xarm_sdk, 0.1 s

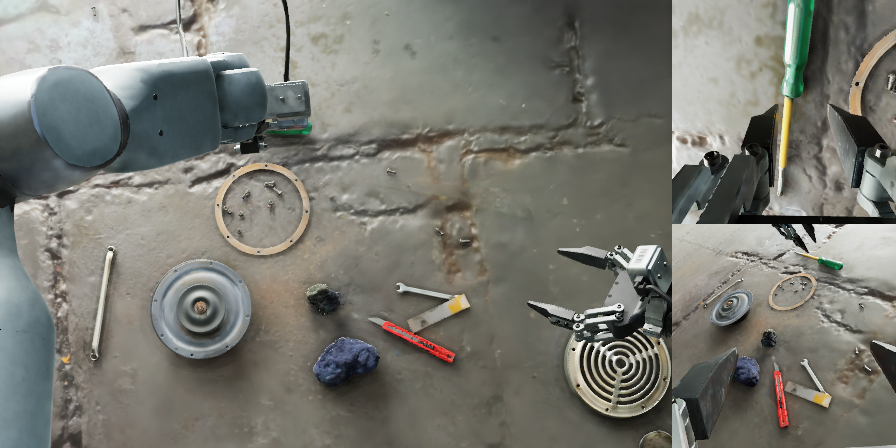R 357 -239 237, 29 84 -46, 83 -46 -33, 86. L 573 144 78, 24 -2 -97, -96 -18 -23, 32. Camera 136 -5 1332, 24 2 -97, 8 -100 0
right.set_servo_cartesian([356.7, -238.5, 237.3, -144.8, -55.5, 30.6])
right.set_gripper_position(723)
left.set_servo_cartesian([572.5, 143.9, 78.0, -166.6, -3.6, -80.0])
left.set_gripper_position(267)

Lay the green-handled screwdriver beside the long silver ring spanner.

right.set_servo_cartesian([356.6, -238.4, 237.3, -144.7, -55.5, 30.6])
right.set_gripper_position(729)
left.set_servo_cartesian([582.4, 136.9, 78.3, -166.0, -3.3, -82.5])
left.set_gripper_position(272)
